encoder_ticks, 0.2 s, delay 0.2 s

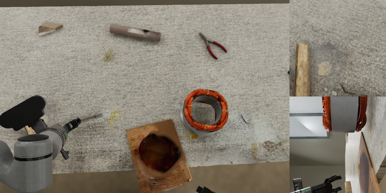R joints -29 106 -77 -66 -57 -107 144, 154 -181 33, 49 87 0, 0 0 -100, 66. L joints -62 -62 119 128 105 108 -301, 317 246 76, 35 21 -91, 52 -85 0, 66. Camera 173 -8 758, 35 2 -94, 5 -100 0
1712,3255,1170,1293,1396,833,3692,66,1344,1340,3399,3507,3246,3279,-1380,66

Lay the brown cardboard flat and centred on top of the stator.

1748,3303,1144,1339,1351,867,3643,66,1520,1481,3317,3555,3239,3209,-1293,66
